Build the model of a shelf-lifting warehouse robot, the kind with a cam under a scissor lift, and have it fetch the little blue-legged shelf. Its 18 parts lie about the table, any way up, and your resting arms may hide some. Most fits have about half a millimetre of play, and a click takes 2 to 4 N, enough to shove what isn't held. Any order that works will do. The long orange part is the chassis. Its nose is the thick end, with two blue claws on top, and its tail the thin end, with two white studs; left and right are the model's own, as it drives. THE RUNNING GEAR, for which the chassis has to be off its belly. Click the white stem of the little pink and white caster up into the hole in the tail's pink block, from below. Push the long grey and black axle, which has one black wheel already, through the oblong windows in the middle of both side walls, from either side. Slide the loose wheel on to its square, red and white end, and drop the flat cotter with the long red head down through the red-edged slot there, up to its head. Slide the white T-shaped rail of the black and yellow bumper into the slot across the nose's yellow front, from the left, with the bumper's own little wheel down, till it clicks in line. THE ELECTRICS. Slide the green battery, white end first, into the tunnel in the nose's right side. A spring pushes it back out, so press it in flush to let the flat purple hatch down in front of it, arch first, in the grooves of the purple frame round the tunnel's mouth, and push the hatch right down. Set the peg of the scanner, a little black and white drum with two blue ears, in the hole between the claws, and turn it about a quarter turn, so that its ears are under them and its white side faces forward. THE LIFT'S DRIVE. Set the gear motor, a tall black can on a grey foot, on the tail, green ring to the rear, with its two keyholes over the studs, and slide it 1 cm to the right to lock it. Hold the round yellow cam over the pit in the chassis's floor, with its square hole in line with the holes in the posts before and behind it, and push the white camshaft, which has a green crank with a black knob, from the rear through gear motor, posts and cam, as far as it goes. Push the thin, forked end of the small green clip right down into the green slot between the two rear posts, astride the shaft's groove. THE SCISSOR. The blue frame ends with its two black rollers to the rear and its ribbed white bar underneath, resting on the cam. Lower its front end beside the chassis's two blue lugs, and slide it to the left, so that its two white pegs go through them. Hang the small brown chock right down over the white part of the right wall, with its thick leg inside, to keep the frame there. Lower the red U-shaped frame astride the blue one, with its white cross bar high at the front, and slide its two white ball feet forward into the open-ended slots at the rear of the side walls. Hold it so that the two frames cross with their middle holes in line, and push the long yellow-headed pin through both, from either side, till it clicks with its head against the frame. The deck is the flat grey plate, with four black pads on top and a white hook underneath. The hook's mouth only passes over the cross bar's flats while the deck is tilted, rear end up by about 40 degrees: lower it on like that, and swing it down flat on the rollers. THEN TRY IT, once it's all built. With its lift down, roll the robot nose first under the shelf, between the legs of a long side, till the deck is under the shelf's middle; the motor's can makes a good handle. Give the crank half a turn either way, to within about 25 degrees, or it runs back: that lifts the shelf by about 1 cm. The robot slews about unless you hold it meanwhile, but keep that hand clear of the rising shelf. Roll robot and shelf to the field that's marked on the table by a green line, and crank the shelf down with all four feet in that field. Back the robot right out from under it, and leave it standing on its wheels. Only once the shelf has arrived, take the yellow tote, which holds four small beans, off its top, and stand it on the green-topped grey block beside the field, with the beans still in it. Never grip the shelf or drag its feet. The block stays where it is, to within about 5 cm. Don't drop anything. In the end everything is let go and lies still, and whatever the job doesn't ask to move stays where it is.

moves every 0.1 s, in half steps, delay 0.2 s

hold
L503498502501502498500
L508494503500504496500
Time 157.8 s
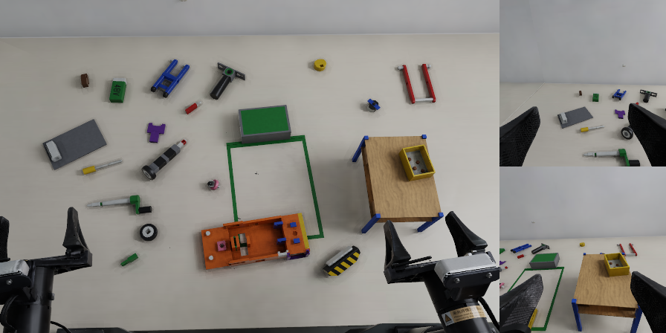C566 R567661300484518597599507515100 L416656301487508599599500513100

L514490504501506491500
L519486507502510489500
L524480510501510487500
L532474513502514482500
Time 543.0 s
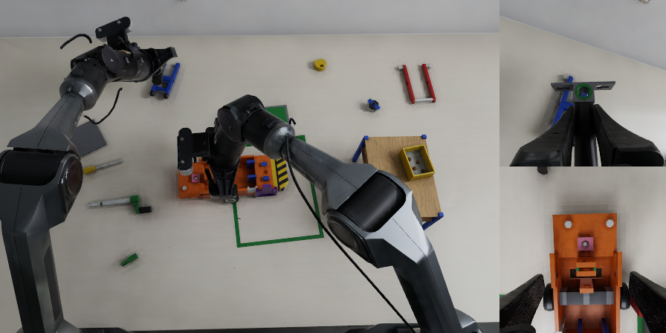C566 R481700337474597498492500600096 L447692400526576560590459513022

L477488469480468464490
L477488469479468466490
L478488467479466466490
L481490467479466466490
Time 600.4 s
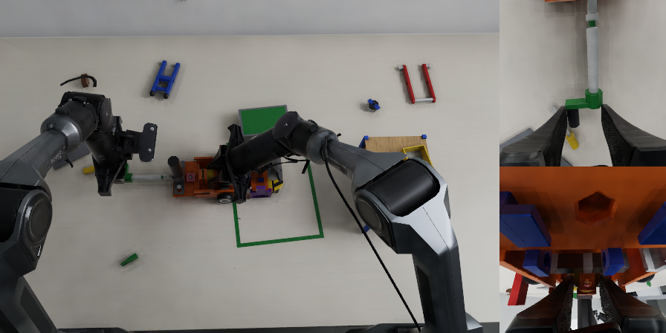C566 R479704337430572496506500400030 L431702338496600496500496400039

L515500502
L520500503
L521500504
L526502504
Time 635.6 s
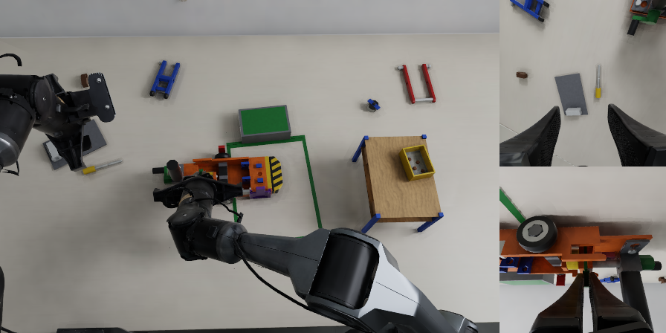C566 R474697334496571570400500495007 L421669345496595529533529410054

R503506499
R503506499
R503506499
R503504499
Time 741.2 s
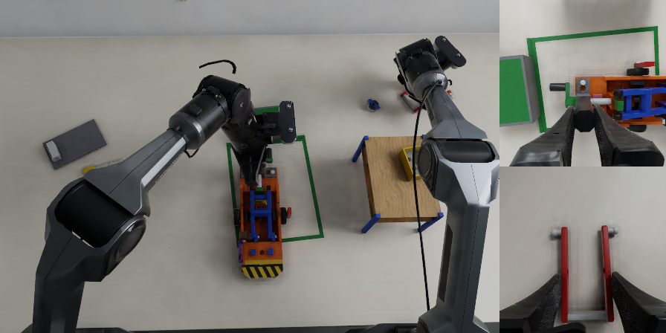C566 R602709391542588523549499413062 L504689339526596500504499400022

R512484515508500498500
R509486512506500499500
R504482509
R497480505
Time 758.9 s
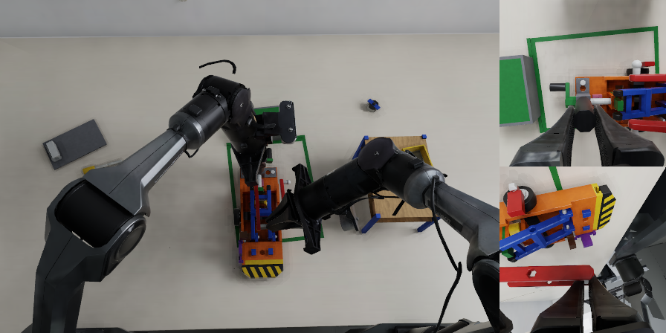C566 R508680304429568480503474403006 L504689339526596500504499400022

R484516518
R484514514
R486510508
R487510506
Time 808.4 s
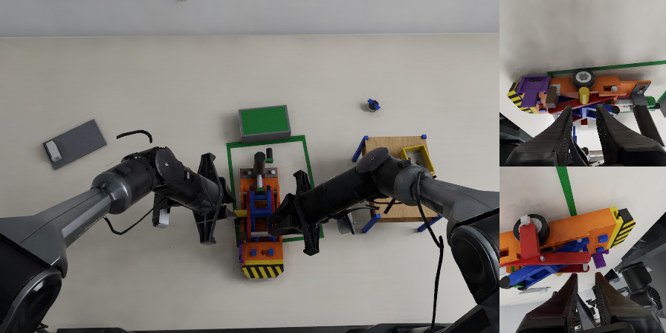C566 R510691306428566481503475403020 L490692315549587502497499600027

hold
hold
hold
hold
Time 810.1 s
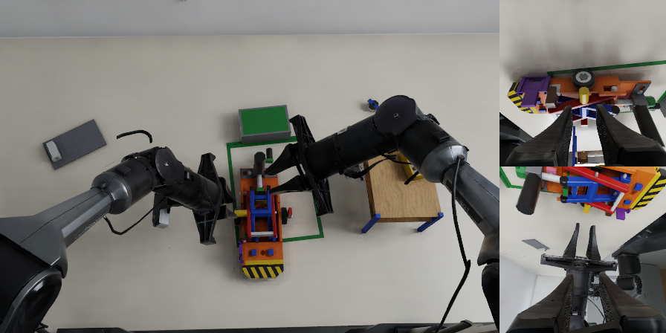C566 R509662318426567490523511403030 L490692315549587502497499600027

R542532547515494472500
R545530549515496472506
R548528556517496468506
R542522550515496472500
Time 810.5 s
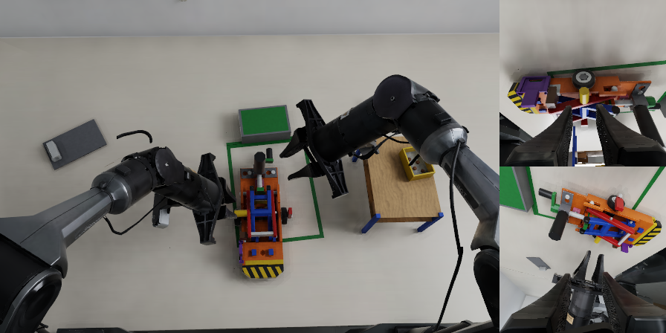C566 R517665326441581495532517407036 L490692315549587502497499600027

R546520554518498471506
R552520560519498469506
R545516553516498474500
R550514559518498471506
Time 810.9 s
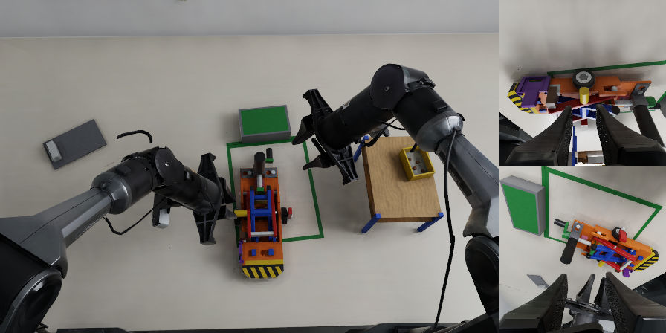C566 R524668334455589501537519409044 L490692315549587502497499600027

R553510566519498469506
R548508560519498474500
R554506561520498472506
R556502565519500469506
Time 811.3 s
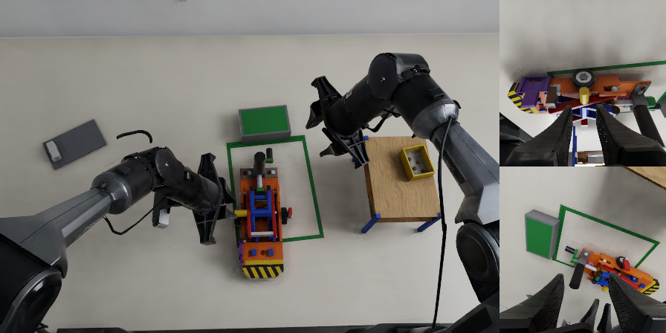C566 R532670342469595508542521412051 L490692315549587502497499600027

R551500562520500472500
R554496564520500472500
R558492566521500470500
R551492562520500472500
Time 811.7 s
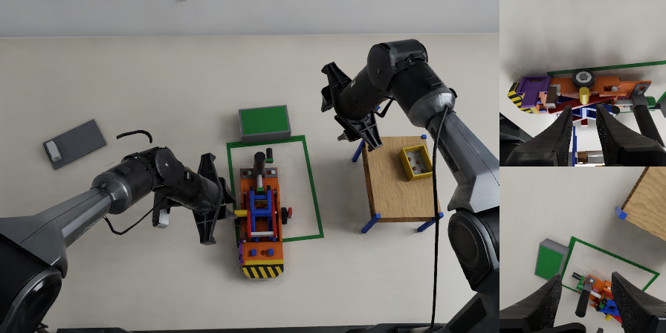C566 R540671351484597516546522414056 L490692315549587502497499600027

R554486564521500470500
R557482568522500469500
R551482562521500473500
R555478563522500471500
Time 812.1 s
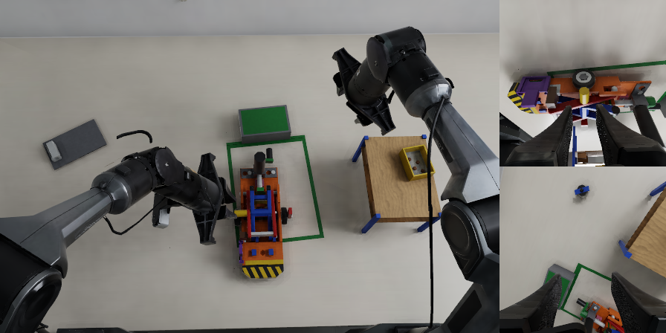C566 R549669360500597525549522416056 L490692315549587502497499600027

R556476565522500471500
R550476564521500473500
R552488568519500469500
R555502571518498467500
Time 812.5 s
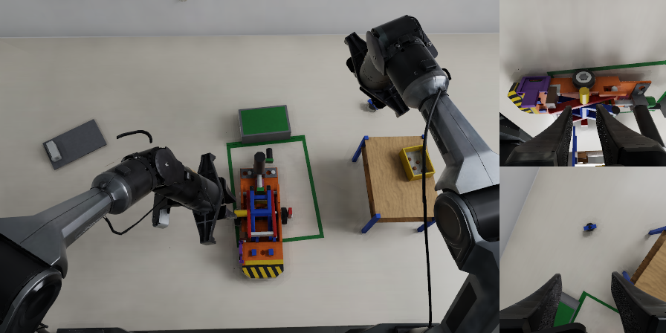C566 R558666369515593534552522417056 L490692315549587502497499600027

R545508563516496470500
R532534551509492475500
R520556540503490480500
R512574538497490482500
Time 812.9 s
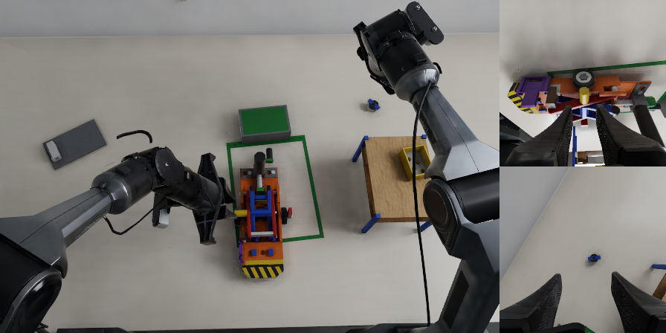C566 R566667378530586540555519419056 L490692315549587502497499600027

R508558526497492489500
R502564515494490491500
R499570509493490493500
R496580507491488495500
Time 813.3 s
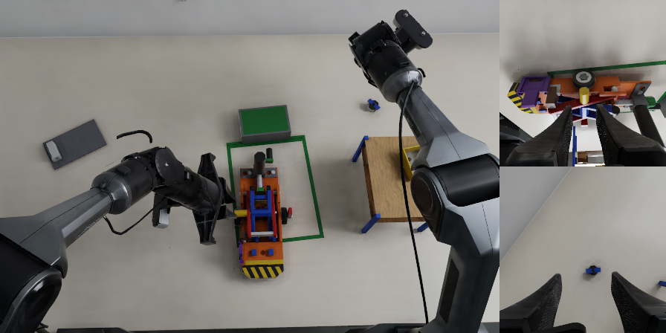C566 R569677382536585539559512420056 L490692315549587502497499600027

R497570505491490495500
R496560502493490496500
R498548503495490497500
R496544502497492498500
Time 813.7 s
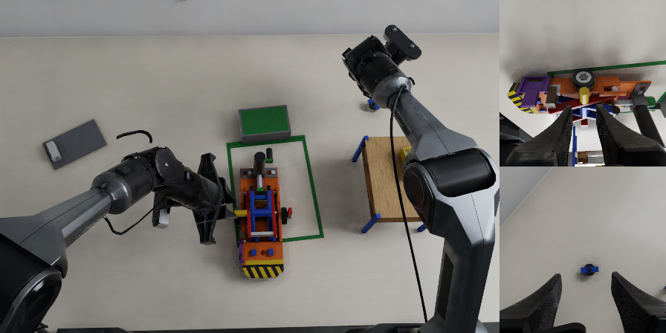C566 R569688381537586536562506422056 L490692315549587502497499600027

R496540502497492498500
R499536502497492498500
R499530502498494499500
R499526502499494497500
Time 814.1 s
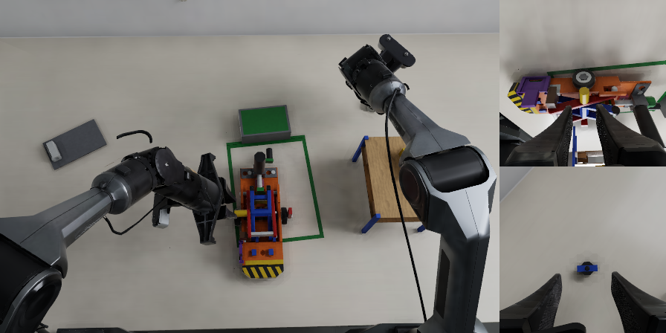C566 R569694381537587534564503423056 L490692315549587502497499600027

R499524502499494497500
R496524502498494499500
R496524502498494499500
R496518502498494499500
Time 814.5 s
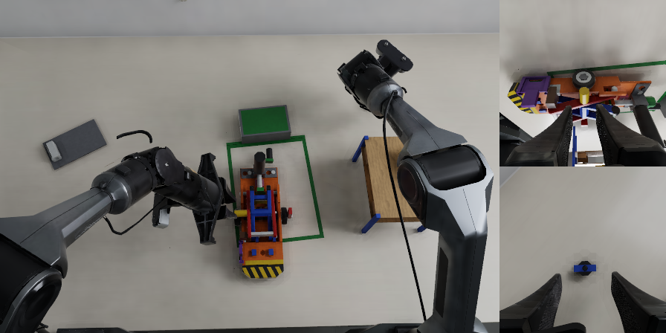C566 R569698380537587533565501424056 L490692315549587502497499600027

R496512502500494500500
R496508502
R495508504
R495506504
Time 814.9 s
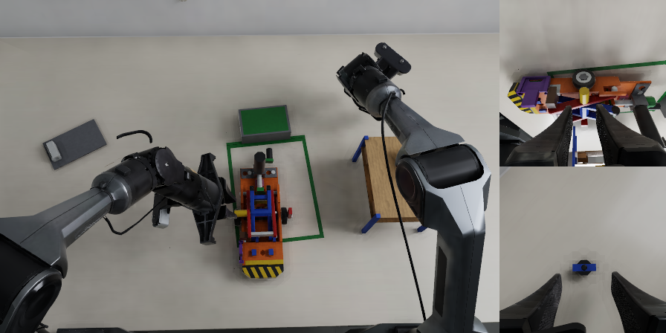C566 R569700380537587532565500424056 L490692315549587502497499600027

R495504504
R498504503
hold
hold
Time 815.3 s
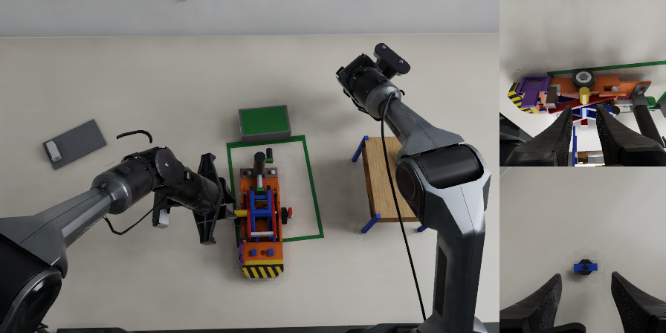C566 R569700380537587533566501425056 L490692315549587502497499600027

hold
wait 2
R507512504497502501494
R511520509497504501494
R510518511
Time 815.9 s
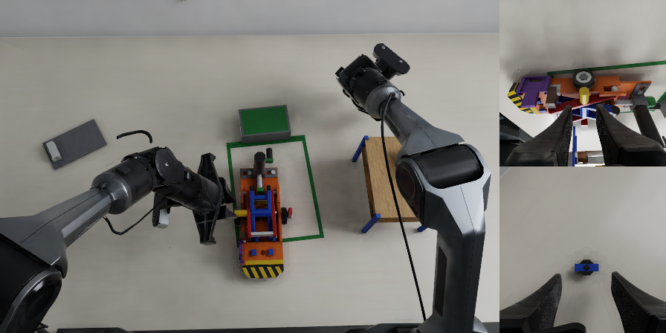C566 R569701381537587533566501425055 L490692315549587502497499600027

R510514511
R507508511
R507508511
R506508513
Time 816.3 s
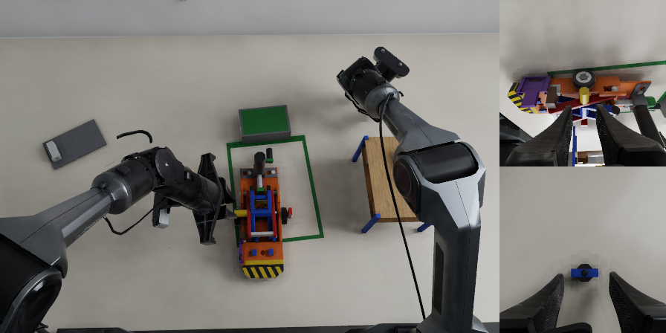C566 R570705381537587531566499425051 L490692315549587502497499600027

R504506512
R504506512
R504504512
R503500511
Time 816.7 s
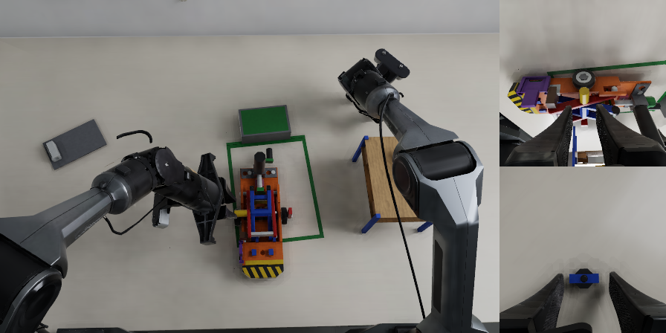C566 R571707382537588531565499424051 L490692315549587502497499600027

R501496510
R502492508503502502460
R500492507503502502460
R500492507503502502463
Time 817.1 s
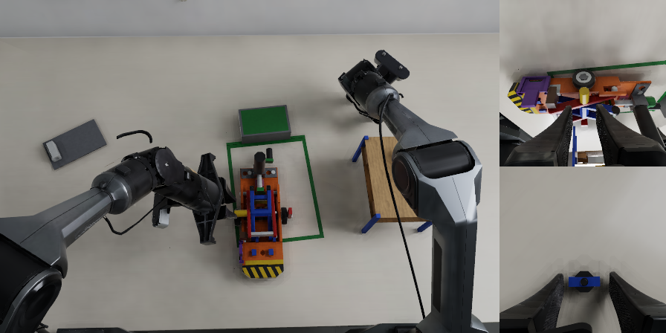C566 R572708382537588531565499424044 L490692315549587502497499600027

R500492507503502502470
R499492506502502501470
R500496504502500501470
hold
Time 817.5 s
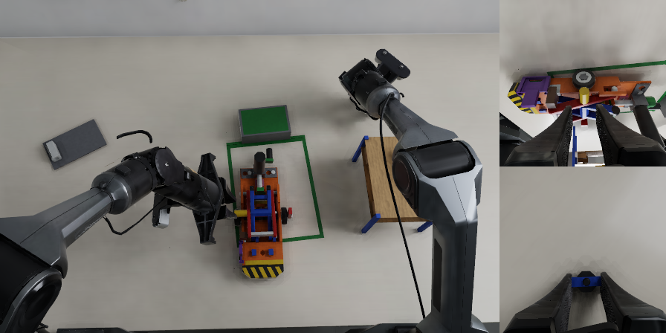C566 R572708383537587531565500424032 L490692315549587502497499600027

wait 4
R498494499
R499484502
R500468500494490501490
R502452501492480502490
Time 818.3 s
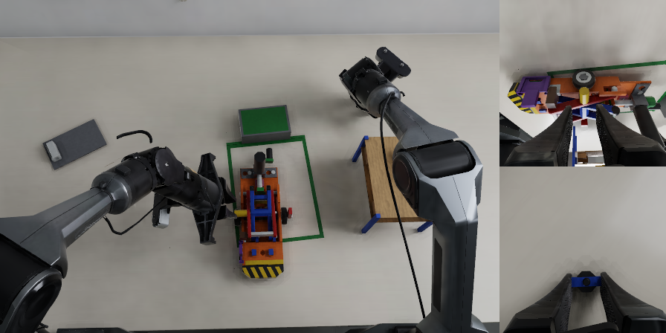C566 R572707384537587532565500424032 L490692315549587502497499600027

R504442498489468503490
R504440498487460502490
R503450495486456503490
R501460494486454503490
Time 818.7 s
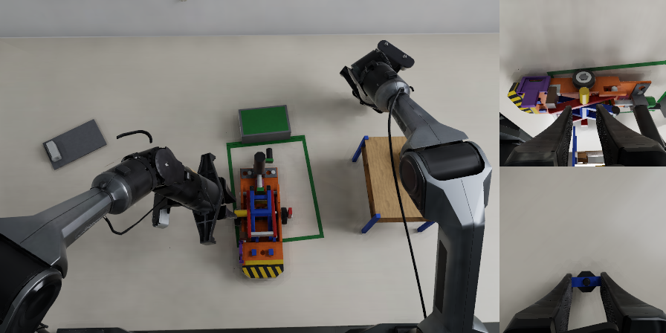C566 R572702384531590532574498433032 L490692315549587502497499600027

R500470493486454503490
R499476494486454503490
R496480495489454503490
R494482494489454503490
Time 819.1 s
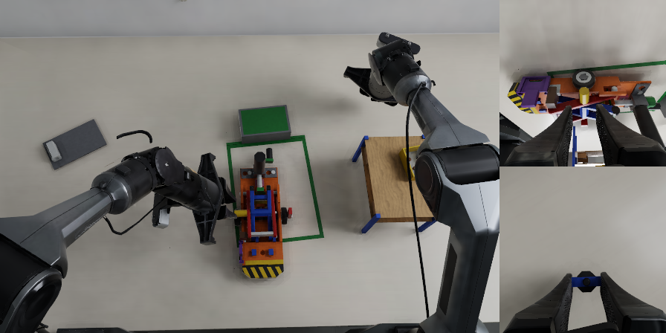C566 R572697383521593530589495454032 L490692315549587502497499600027

R493484496491452504490
R493488496492452505490
R492490497494452506490
R492490497496452507490
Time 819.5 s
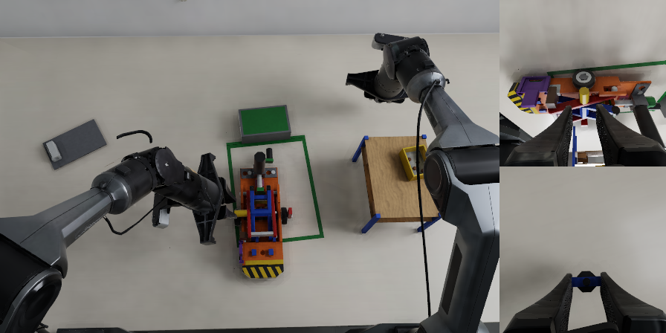C566 R572697382511596528598495479032 L490692315549587502497499600027

R491490499499452506490
R491488499500452507490
R490486501503452507490
R489484503505450508490
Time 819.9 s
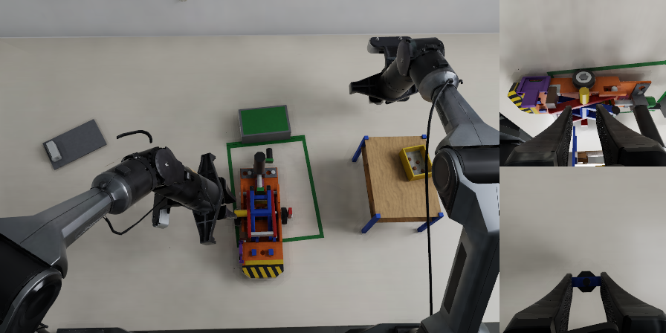C566 R571697381500597526600499506032 L490692315549587502497499600027

R491484504506450506490
R490484505507452507490
R491488506510452506490
R490492505510452506490
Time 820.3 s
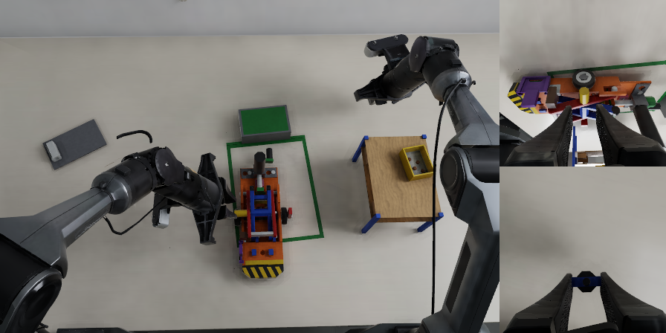C566 R571696381488596526595503532031 L490692315549587502497499600027

R490500505512452507490
R490506505512452507490
R490514505511452509490
R491518504514452508490
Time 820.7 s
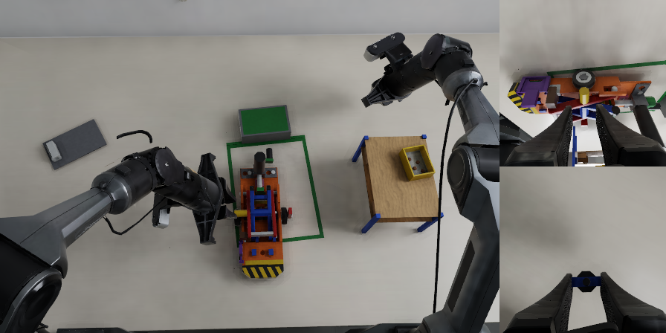C566 R570696382478594527583503556031 L490692315549587502497499600027

R491526504514454508490
R491532504515454509490
R492542502513460510490
R493546503511466509490
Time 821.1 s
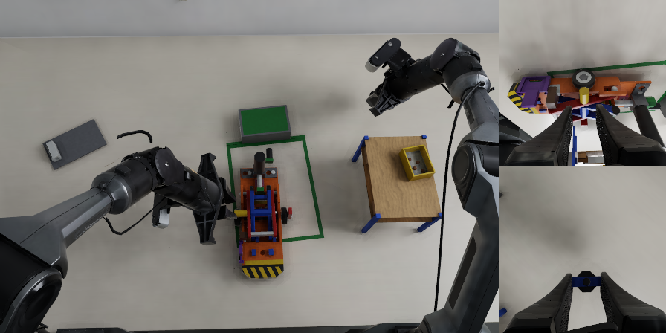C566 R569699383466590527565502576031 L490692315549587502497499600027

R493536503507480507490
R493526503505490503490
R494510506
R495504504
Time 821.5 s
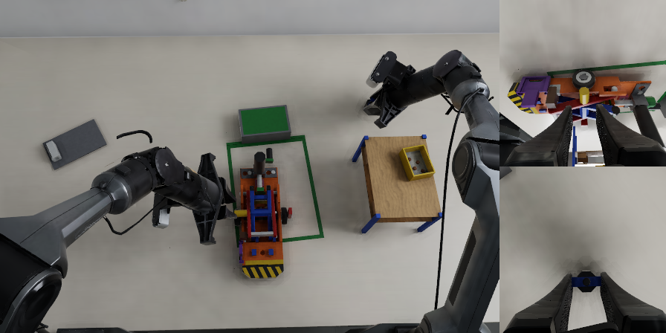C566 R569707383458588525552500586031 L490692315549587502497499600027

R494502501501500503516
R494502501501500503516
R494502501501500503514
R496502500
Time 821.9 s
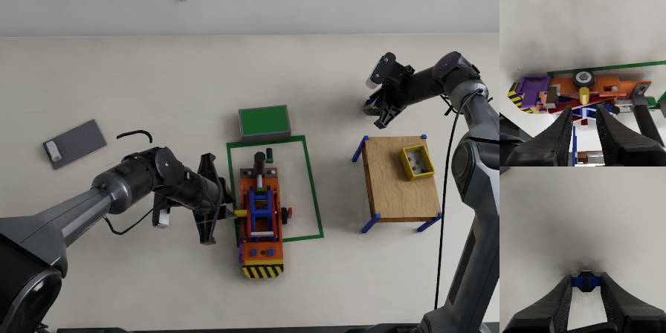C566 R569707383458587526551499586039 L490692315549587502497499600027

hold
hold
R501496498
R505490496
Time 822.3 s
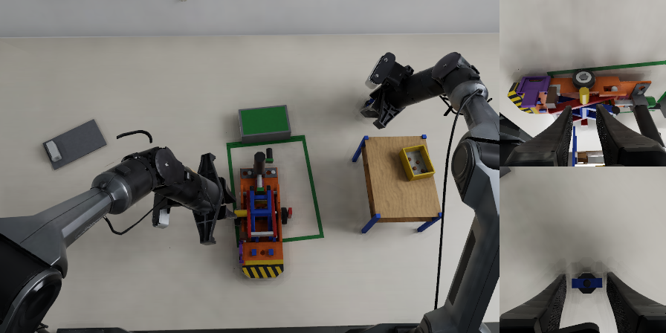C566 R569707383457587526551499586046 L490692315549587502497499600027

R515470491
R527448484
R523442489498508503500
R514450492494514506500
R505460496489524510500
R501460498487530513500
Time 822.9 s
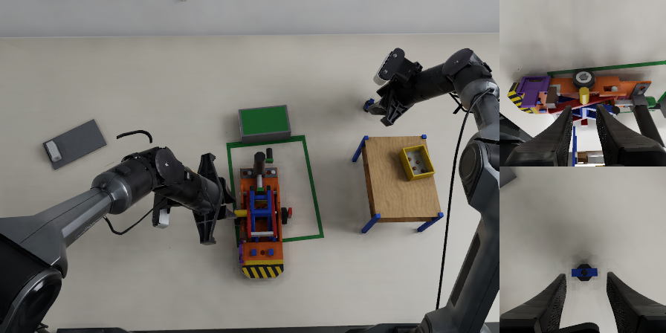C566 R571702382457586527553500585046 L490692315549587502497499600027

R501452503485536517500
R502446504486540519500
R502454504492528514500
R502466504496516507500
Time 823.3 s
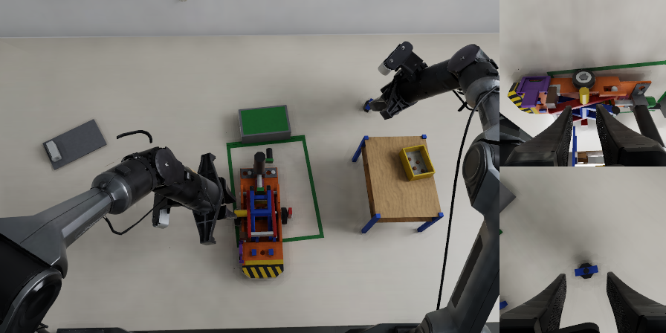C566 R571698382456585527566510575046 L490692315549587502497499600027

R501478503499506502500
R502482501
R502484501
R500484500
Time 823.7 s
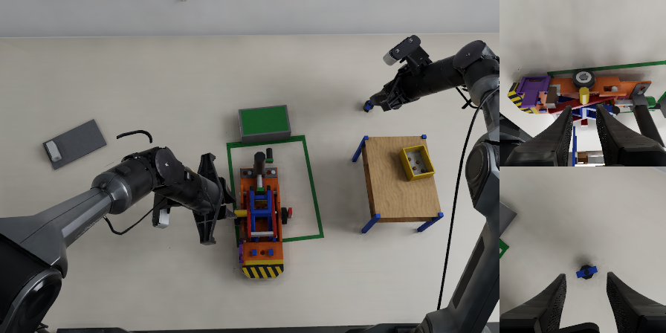C566 R572695382455584529572515568046 L490692315549587502497499600027

R502486501
R502490501
R502496501
hold
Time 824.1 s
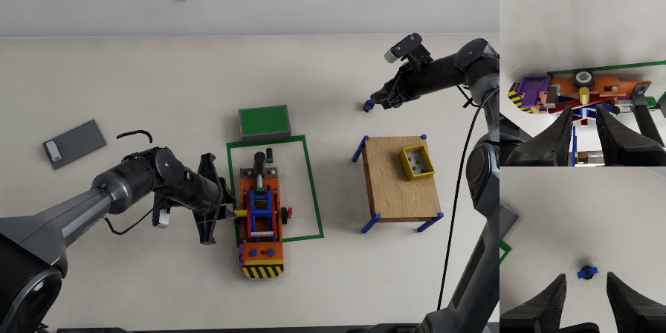C566 R571693383455584529572516567046 L490692315549587502497499600027

hold
R500494500493512507500
R500486500489526514500
R500482500484536518500
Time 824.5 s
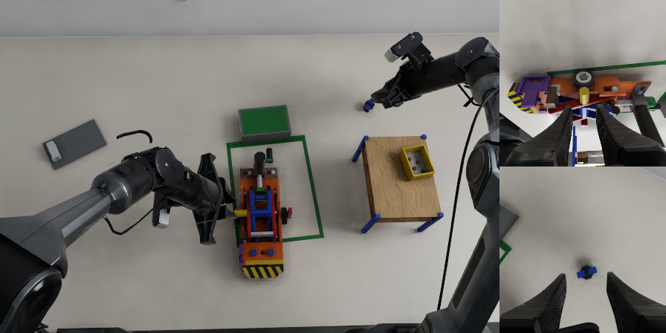C566 R572693383455584529573516567046 L490692315549587502497499600027

R500480500482540522500
R498482499479542522500
R497482498478542524500
R498482499478540524500
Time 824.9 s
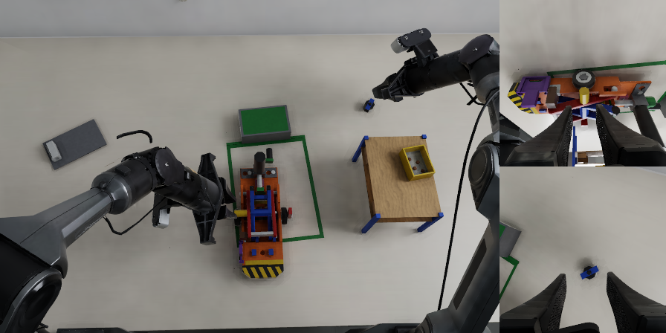C566 R572690383454583531582526551046 L490692315549587502497499600027

R498480499480540525500
R499482502480540525500
R499482502481540523500
R497484501478540524500
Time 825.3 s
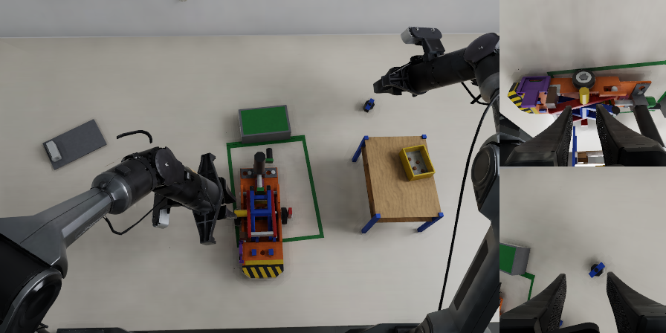C566 R572688382452582531587541528046 L490692315549587502497499600027

R498486499478540524500
R498488499478540524500
R498488499478540524500
R499492497476538523500
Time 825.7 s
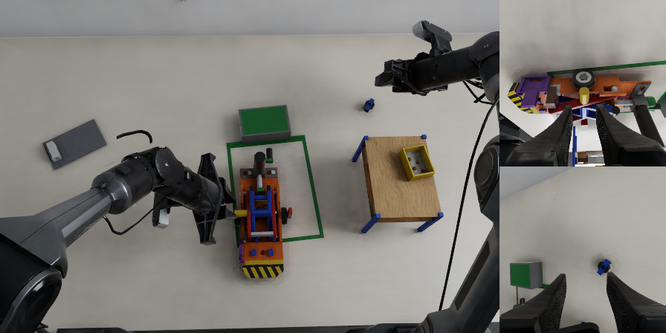C566 R572685383450580533585552503046 L490692315549587502497499600027

R498494496475538525500
R498496496475538525500
R499494497475538525500
R498494496475538525500
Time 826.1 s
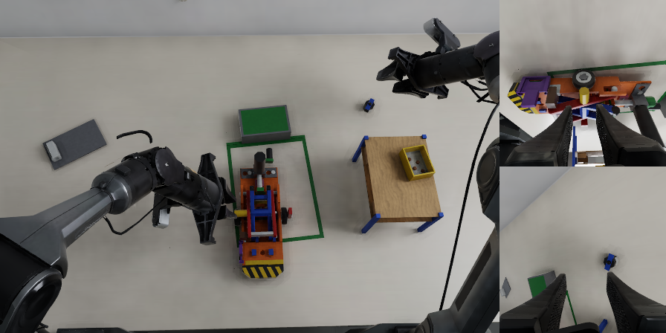C566 R572683383448579534577560479046 L490692315549587502497499600027

R498494496475538525500
R498496496475538525505
R498496496475538525505
R500498496474538524500
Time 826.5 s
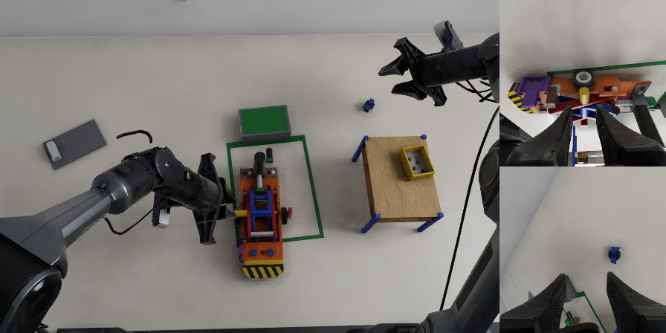C566 R572682382446577535563564456047 L490692315549587502497499600027

R500498496473538525500
R500500496473538525500
R499500494474536526500
R498502496473536525500
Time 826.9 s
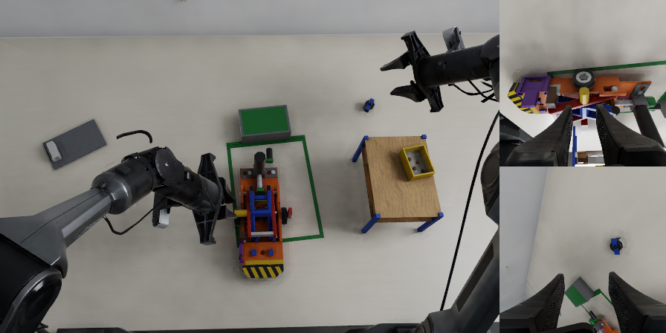C566 R573681382445576536544563436050 L490692315549587502497499600027

R498504496473536525500
R498506496473536525500
R500508496473536525500
R500510496471536524500
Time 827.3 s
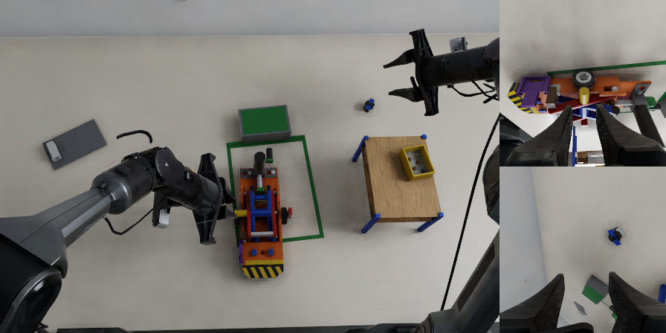C566 R573681382443574536522556420050 L490692315549587502497499600027

R500512496471536524500
R500516496471536524500
R500520496471536524500
R502522497471538524500
